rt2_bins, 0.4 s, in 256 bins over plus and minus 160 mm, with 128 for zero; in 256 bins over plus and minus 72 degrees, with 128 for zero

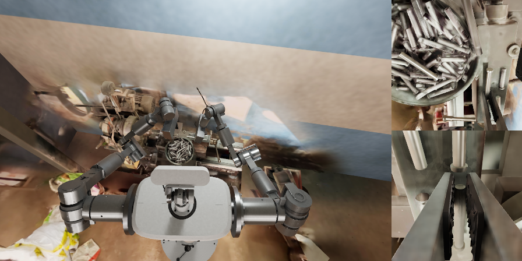R 534 -39 214, 4 22 -97, -99 14 -1, 7. L 493 97 321, -1 -8 -100, 99 -17 1, 94. Camera -126 -36 1414, 51 0 -86, 2 -100 1

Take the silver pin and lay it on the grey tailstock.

0 128 128 125 128 128 128 255 128 129 129 128 128 128 0
